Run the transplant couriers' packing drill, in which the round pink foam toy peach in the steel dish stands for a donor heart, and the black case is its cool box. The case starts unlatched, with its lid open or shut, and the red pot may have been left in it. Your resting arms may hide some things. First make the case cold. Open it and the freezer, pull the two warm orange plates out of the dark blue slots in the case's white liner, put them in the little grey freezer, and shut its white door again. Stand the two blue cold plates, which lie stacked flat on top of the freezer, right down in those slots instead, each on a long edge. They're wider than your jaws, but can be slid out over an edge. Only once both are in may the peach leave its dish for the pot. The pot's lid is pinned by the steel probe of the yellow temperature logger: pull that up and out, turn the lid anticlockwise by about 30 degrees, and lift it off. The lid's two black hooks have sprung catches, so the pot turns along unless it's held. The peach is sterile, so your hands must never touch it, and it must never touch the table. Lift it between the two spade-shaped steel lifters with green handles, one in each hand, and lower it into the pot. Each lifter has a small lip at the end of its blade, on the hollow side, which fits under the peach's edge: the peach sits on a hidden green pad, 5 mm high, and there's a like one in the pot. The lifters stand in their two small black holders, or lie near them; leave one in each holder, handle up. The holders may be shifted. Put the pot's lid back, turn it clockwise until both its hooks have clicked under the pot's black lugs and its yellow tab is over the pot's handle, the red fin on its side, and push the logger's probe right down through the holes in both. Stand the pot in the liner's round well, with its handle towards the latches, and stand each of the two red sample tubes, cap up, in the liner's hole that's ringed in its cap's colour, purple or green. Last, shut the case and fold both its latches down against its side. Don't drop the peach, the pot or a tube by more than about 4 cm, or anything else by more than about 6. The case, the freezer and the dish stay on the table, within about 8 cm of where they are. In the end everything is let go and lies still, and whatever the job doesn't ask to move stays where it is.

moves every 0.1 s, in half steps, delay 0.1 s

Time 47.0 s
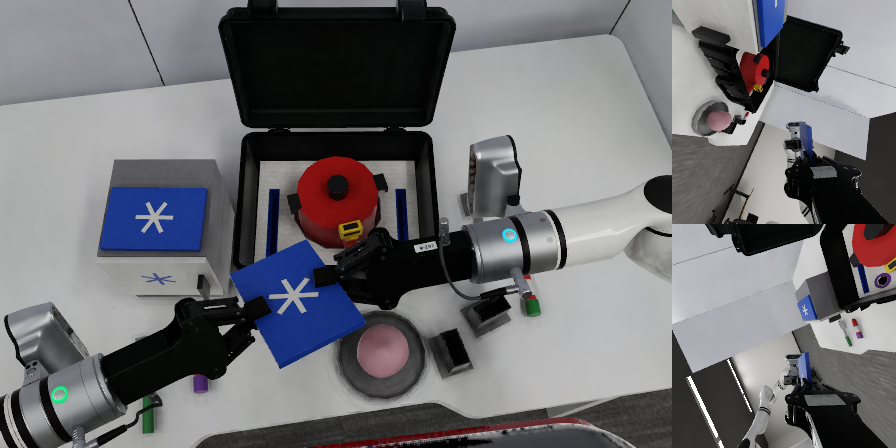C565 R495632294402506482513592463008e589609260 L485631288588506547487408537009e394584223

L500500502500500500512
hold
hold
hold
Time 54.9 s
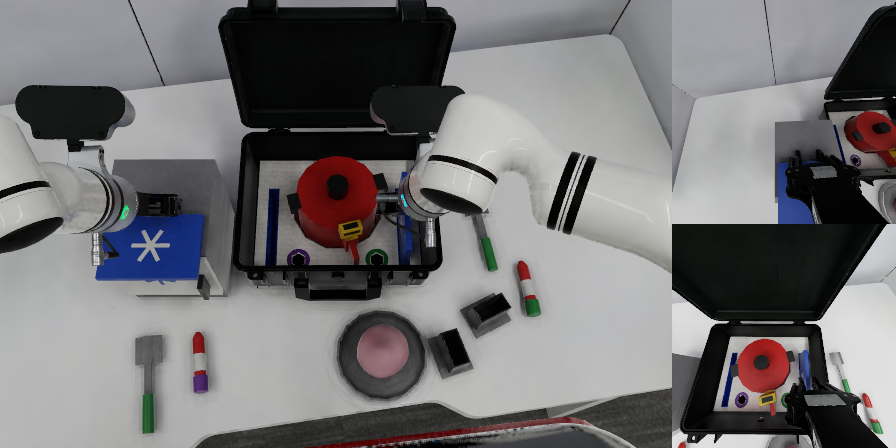C565 R524677336497594534600502505021e574588285 L444665330500591542600500500036e409565263

R562452446504458500500 L500466502504504500486
R575460442506456499500 L496458485519526510491
R570458445508456501500 L496458467532548518500
R562464452508464501500e600474449 L490466449538556524500
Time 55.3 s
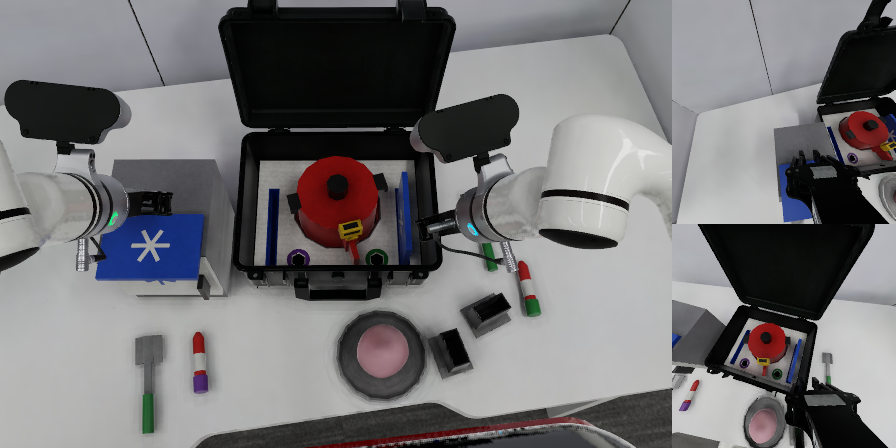C565 R533667324485592535593502536021e595583281 L445658329502586551599505486022e404563258

R555472462506472501500e580476448 L486466448541554527500e437528398
R540484470504480500500 L490476443541552531500e448546388
R530488479502488500500 L490482443540550535500
R515494490502494500500 L495492439542548537500
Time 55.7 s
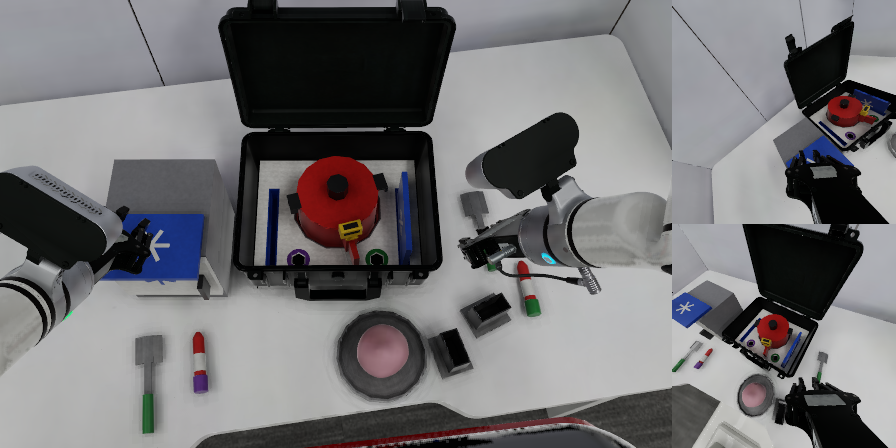C565 R541661317477591535584500554021e610578273 L443651318511568572582535455022e393568237

R507500495 L493500435542546539500
R500502496 L497514433542542539500
L496516449540534537500e529556368
L502518462525524525500e525538418
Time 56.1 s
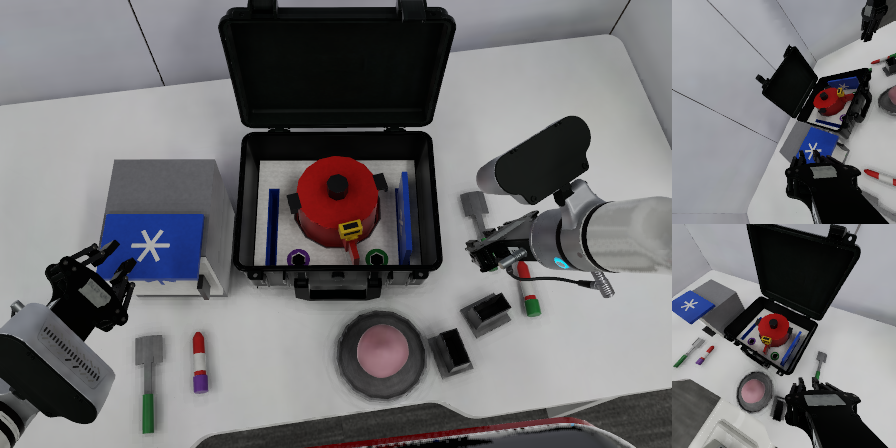C565 R542660317476590536583500555021e612577271 L441650307520546586551570450022e391578212

L504530466527524529500
L501532472542530539500
L507550475542530543500
L511548493542526539500
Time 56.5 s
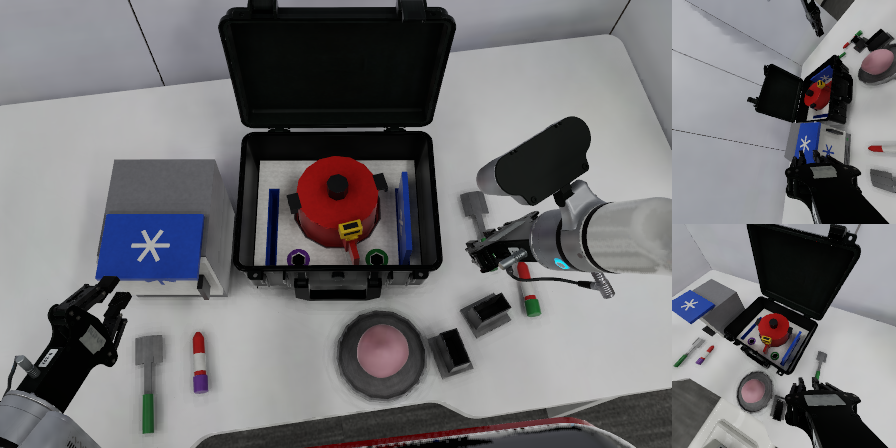C565 R543661316476590536583500555021e612577271 L440657300527531591522590463022e397587203

L511538505533518528500
L513528507524512519500
L509512507513506507500e530534505
L510504503e513512495
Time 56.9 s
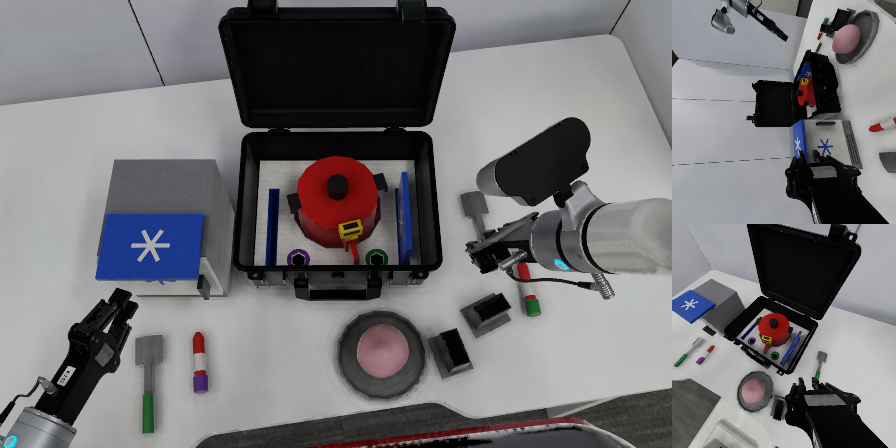C565 R542661316476590536583500555021e612577271 L441664300533517593500598482022e405600208

hold
hold
hold
hold
hold
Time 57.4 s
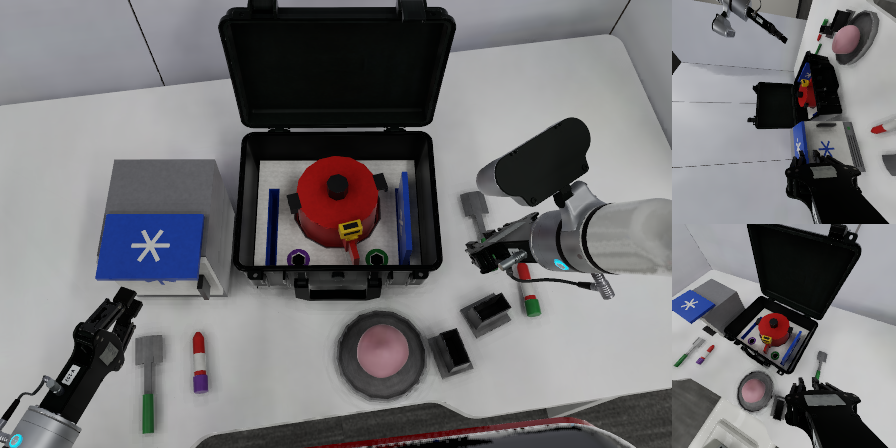C565 R542661316476590536583500555021e612577271 L441664301534516593500599483022e406601208

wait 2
L506502515
L513502530
L516500540
L517502542
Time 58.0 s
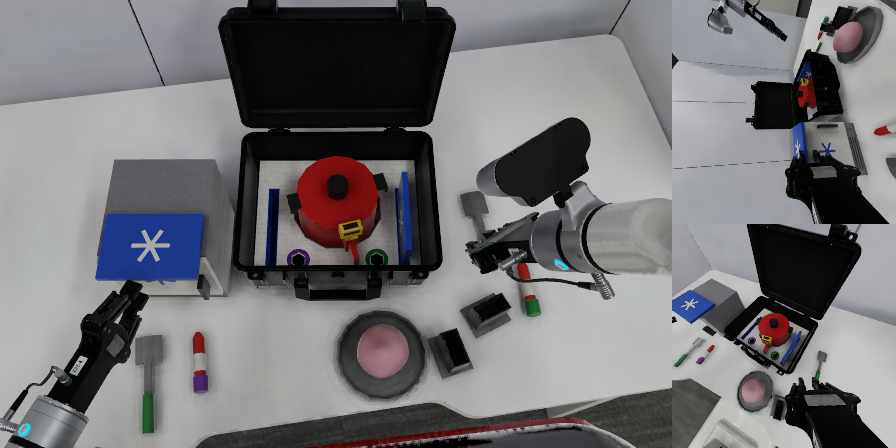C565 R543661316476590536583500555021e612577271 L443665304534516593500598483022e407602210

L514502536
L511502529
L504494517500498500478
L503484508500498500478e495494489
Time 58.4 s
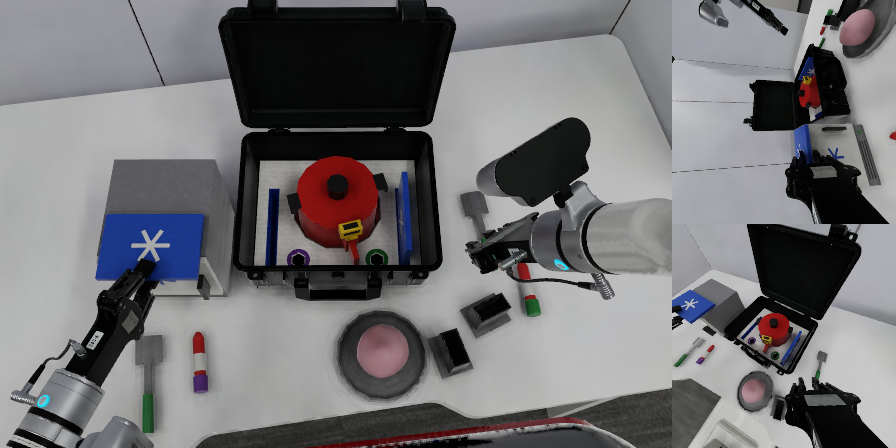C565 R543661316476590536583500555021e612577271 L445666311534516593500598483016e408604213

L498482504500500500490
L494492499498500502492
L496494500500500502493
L496498500500500500493
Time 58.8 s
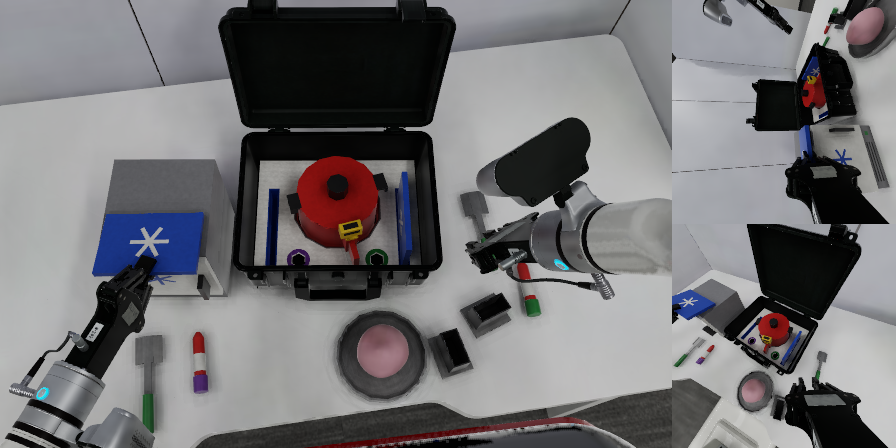C565 R543661316476590536583500555021e612577271 L446663312534516593500598483008e407602212

L496480500
L496462500
L519446512491498487493
L540442522479496472493
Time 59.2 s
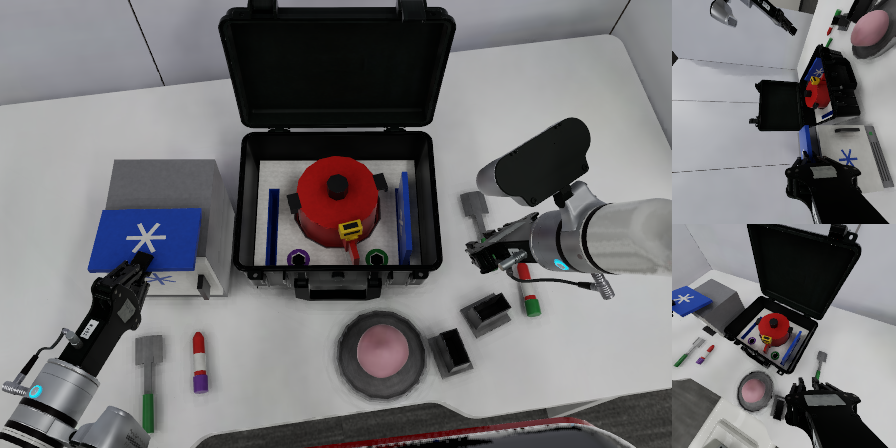C565 R543661316476590536583500555021e612577271 L447658312534517593503598481008e404600210

L567440535469494456493
L578450543462490447493
L562460539469488456493
L554474522474492465493
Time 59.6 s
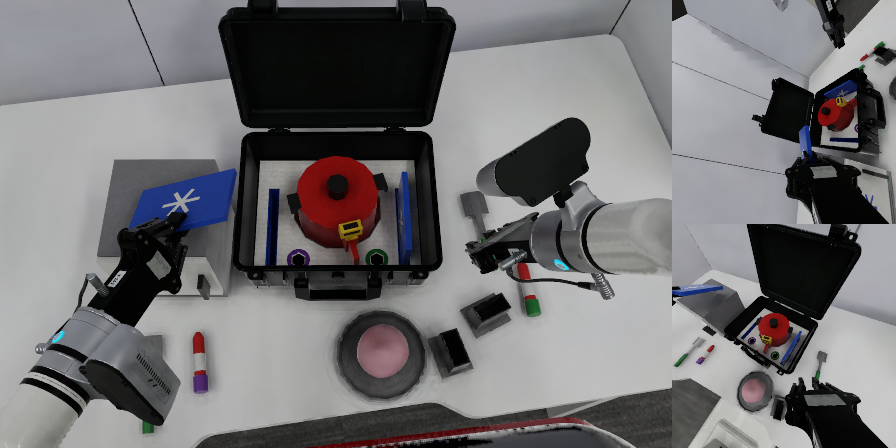C565 R543661316476590536583500555021e612577271 L459648320535528590530587461008e403597209

L562472523467490454493e449452615
L542482521473494471493e452448611
L535490528467486474493
L544498535452478464493
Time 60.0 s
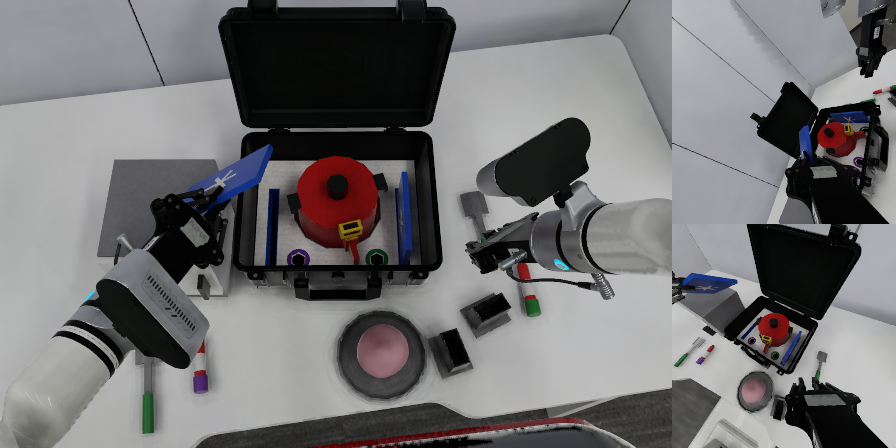C565 R543661316476590536583500555021e612577271 L469644324537538585554566448008e401594223

L546502539449472466493
L529520533447466472493
L521532528446460478493
L513532530448456482493
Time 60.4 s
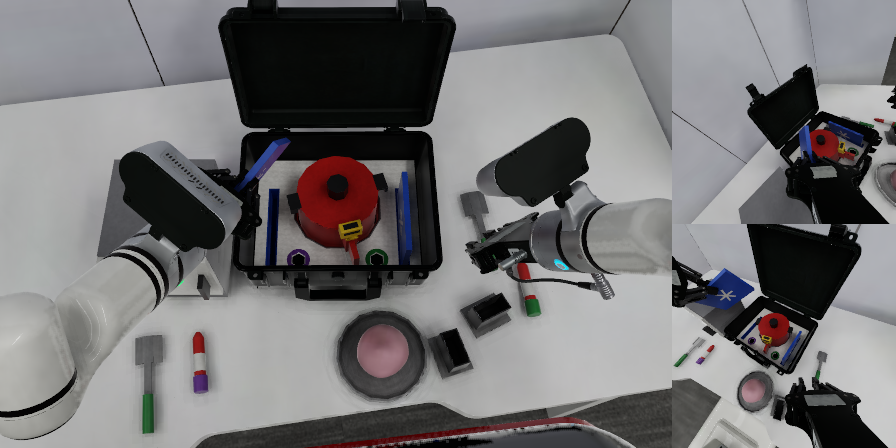C565 R543661316476590536583500555021e612577271 L476648331529561574579528446008e405584249

L512536523449454484493
L510536521451452489493e581490569
L508536517453448493493e595496565
L509536513452446497493
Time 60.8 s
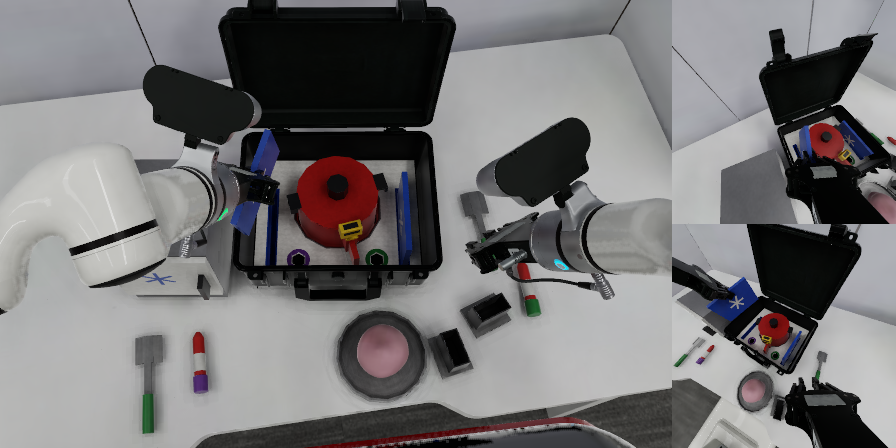C565 R543661316476590536583500555021e612577271 L476656336512583554596504473008e420580266

L509548509464460500493
L511560505478472502493
L506568499488486501493
L510562499
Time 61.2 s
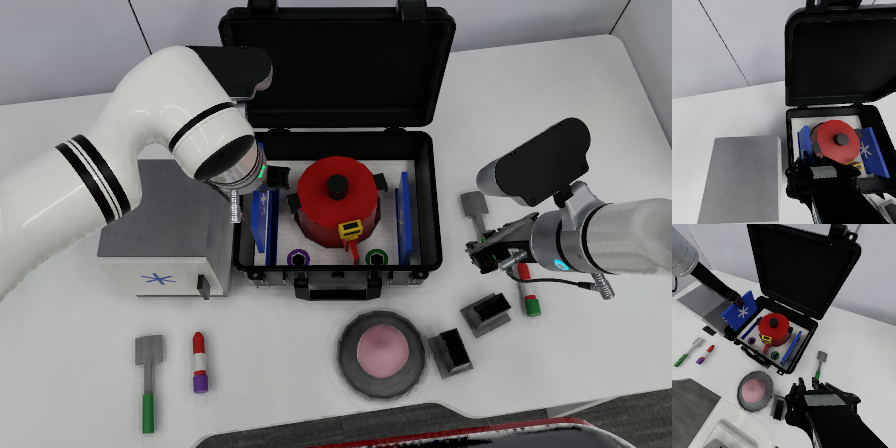C565 R543661316476590536583500555021e612577271 L476668338499594535600500501008e438581274

L504548498
L500534498
L500514502
L500504500
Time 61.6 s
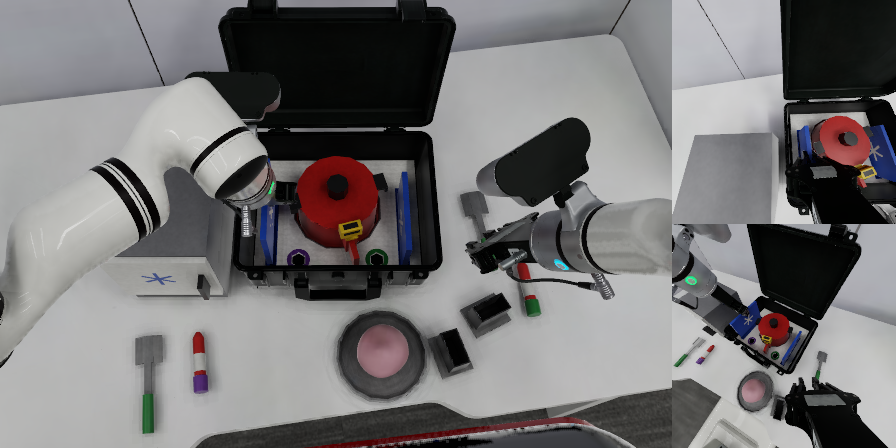C565 R543661316476590536583500555021e612577271 L477676338500594534600500501008e442585273

hold
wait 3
L500502504
L501504506
L504502504
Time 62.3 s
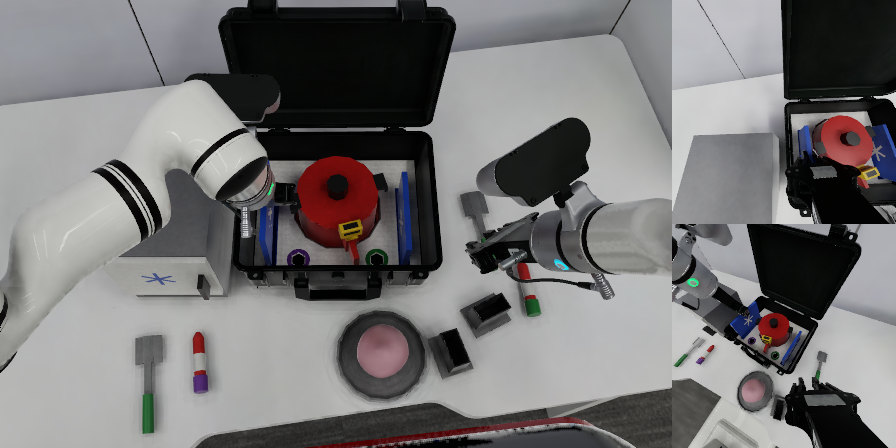C565 R543661316476590536583500555021e612577271 L477677339499594534600500501008e442585273

L506498501
L504506500
L502514500
L502518500
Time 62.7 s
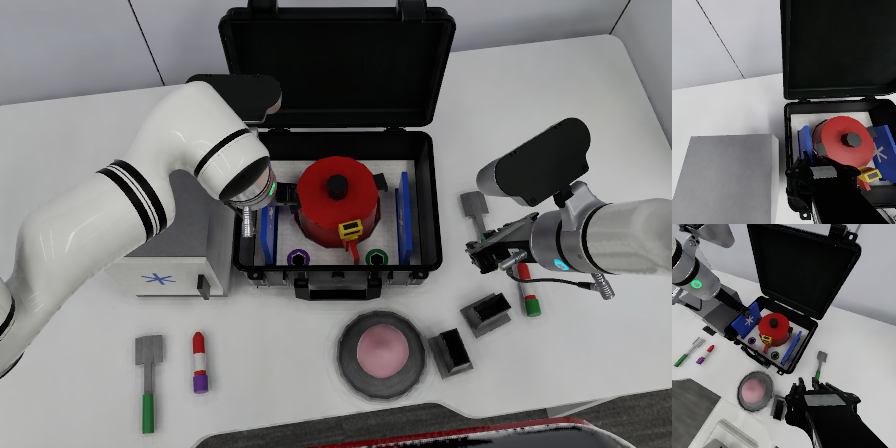C565 R543661316476590536583500555021e612577271 L477678339500594534600500501008e443585273

L500512500
L500512500
L500516500
L500520498
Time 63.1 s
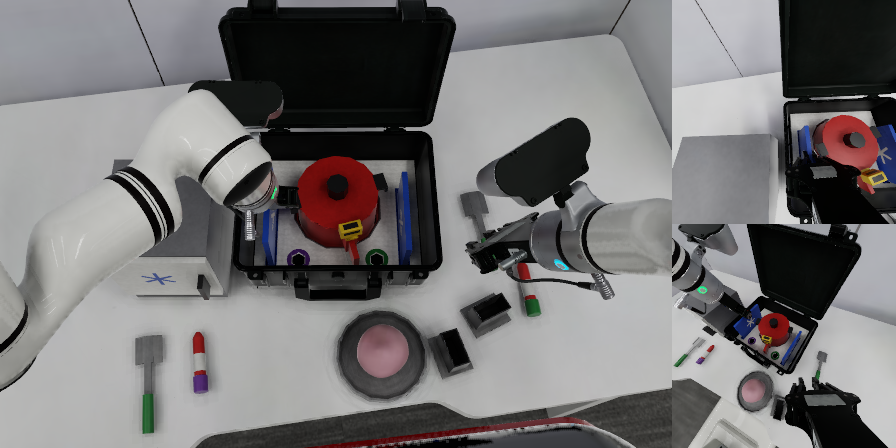C565 R543661316476590536583500555021e612577271 L477681339500594534600500501008e445587273

L500518498
L500516498
L500518500
L500516500
